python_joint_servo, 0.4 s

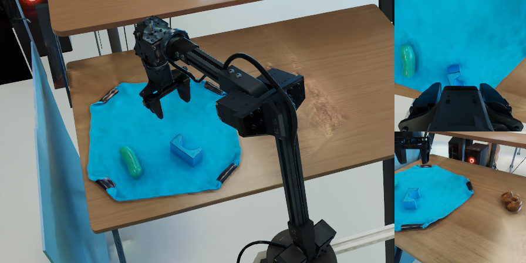R joints 24 22 -10 -3 90 0, 325 136 111, -17 -14 -97, 42 -91 6, 52. Camera -214 213 733, 59 -14 -79, -23 -97 0
arm.servo_j([0.422, 0.377, -0.181, -0.047, 1.571, -0.008])
arm.gripper.move(0.052)

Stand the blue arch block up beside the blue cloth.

arm.servo_j([0.467, 0.542, -0.198, -0.062, 1.639, -0.181])
